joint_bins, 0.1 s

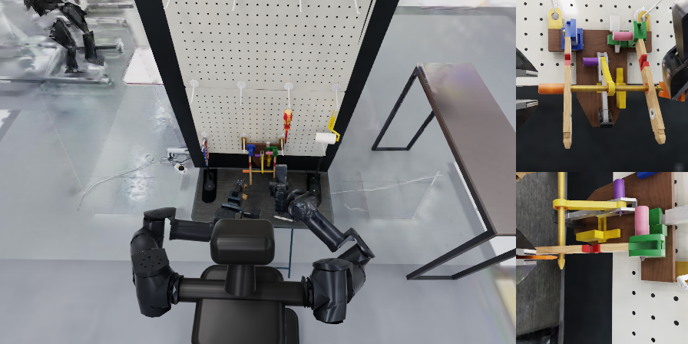R joints -27 -31 39 -109 -75 39 -60, 542 -118 262, 81 4 -59, 3 -100 -2, 4. L joints -51 29 -98 -105 -5 68 39, 538 49 258, 98 -20 0, 1 2 -100, 23. Camera -149 -43 1369, 55 1 -83, 3 -100 1

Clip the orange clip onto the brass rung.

128 129 128 129 129 128 128 0 128 128 128 128 128 128 128 53
